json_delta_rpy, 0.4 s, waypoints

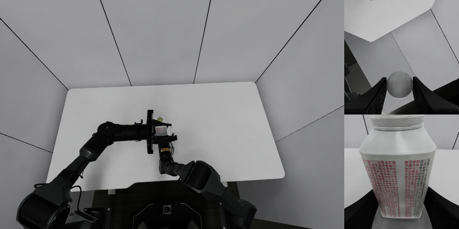R 410 16 50, 96 12 -24, 12 -99 -1, 62. L 306 -19 292, 13 -94 -30, 87 -3 48, 38. Camera 70 -16 920, 44 -3 -90, -3 -100 2

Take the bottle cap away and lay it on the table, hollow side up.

{"right": {"position": {"x": 11.6, "y": -10.2, "z": -19.7}, "rotation": {"roll": -1.0, "pitch": 0.4, "yaw": -7.8}, "grip": 0.30}, "left": {"position": {"x": 3.8, "y": -14.5, "z": 2.1}, "rotation": {"roll": -6.4, "pitch": 5.4, "yaw": 0.7}, "grip": 0.15}}
